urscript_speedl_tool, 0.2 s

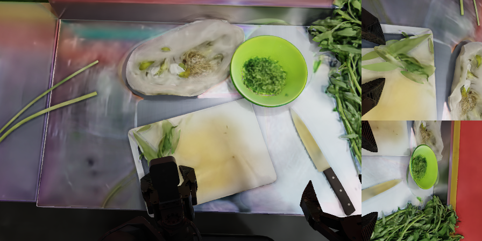R 293 749 102, -10 54 83, 99 0 12, 95. L -32 876 123, -11 80 60, 98 -1 20, 58. Camera 890, 0 96 27, 100 0 0

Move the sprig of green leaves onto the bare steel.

speedl(in_tool([0.000, 0.000, 0.000, 0.00, 0.00, 0.00]), a=5) # right
rq_move(0) # right
speedl(in_tool([0.005, -0.001, -0.010, 0.02, -0.04, -0.01]), a=5) # left
rq_move(117) # left
